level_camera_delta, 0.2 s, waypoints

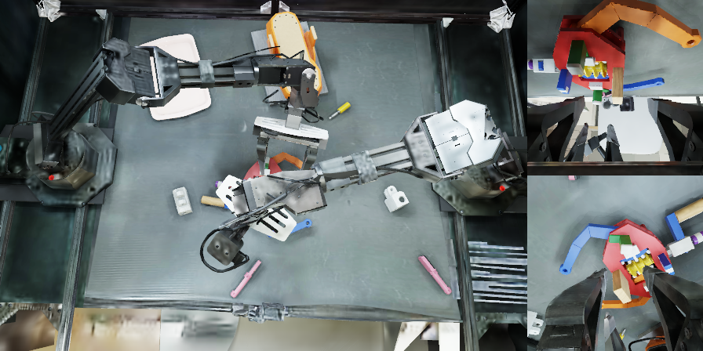R -1 819 162, 1 100 7, -80 -3 59, 35. L 43 842 247, -16 71 -69, 98 3 -19, 69. Camera 937, 1 96 28, 100 -1 0

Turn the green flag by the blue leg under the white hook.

R494504503493506500501 L502487501500500497501
